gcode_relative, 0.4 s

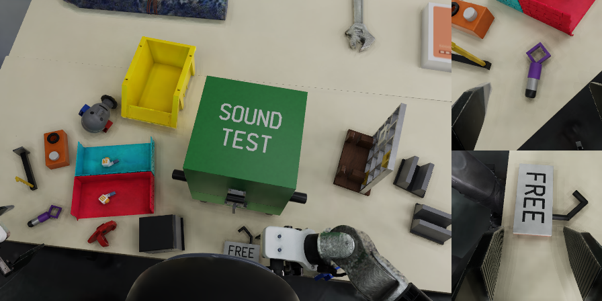R 174 -60 13, -3 71 -70, 100 5 0, 46. L 167 370 50, 65 -33 -68, -64 -72 -26, 82. Camera 81 -3 683, 40 4 -92, 11 -99 0

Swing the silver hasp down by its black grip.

T1 G91 G1 X-3.1 Y-20.6 Z48.0 A-2.3 B-3.3 C8.4 S46.3
